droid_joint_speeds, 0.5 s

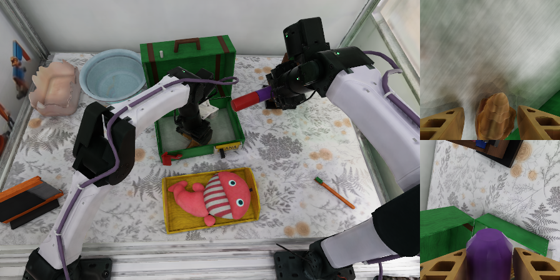R joints 15 94 89 -52 6 81, 409 -215 217, 52 4 -85, -79 -35 -50, 33. L joints -37 143 125 -72 10 2, 371 -8 21, -12 -15 -98, -60 -78 19, 43. Camera -5 1 702, 48 -7 -88, -4 -100 6

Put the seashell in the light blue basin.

[0.00, 0.00, 0.00, 0.00, 0.00, 0.00, 1.00, 0.00, 0.01, 0.01, -0.01, 0.00, 0.00, 0.60]
